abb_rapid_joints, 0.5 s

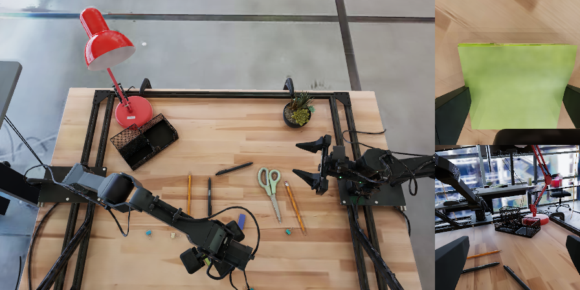R joints 8 1 2 2 21 4, 30 -221 203, 23 97 3, 97 -23 -9, 80. L joints -25 141 125 -72 0 32, -204 22 40, -1 -2 -100, -54 84 -1, 71. Camera -304 7 1029, 41 0 -91, 1 -100 0
T_ROB_R: MoveAbsJ [8.1,0.8,1.6,1.7,21.3,4.4], vmax, fine, tool0;
T_ROB_R: g_MoveTo 79.8;
T_ROB_L: MoveAbsJ [-25.0,141.1,124.5,-72.1,-0.1,31.8], vmax, fine, tool0;
T_ROB_L: g_MoveTo 71.3;

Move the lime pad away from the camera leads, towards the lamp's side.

T_ROB_L: MoveAbsJ [-9.7,131.9,111.0,-68.2,-0.4,58.4], vmax, fine, tool0;
T_ROB_L: g_MoveTo 64.8;
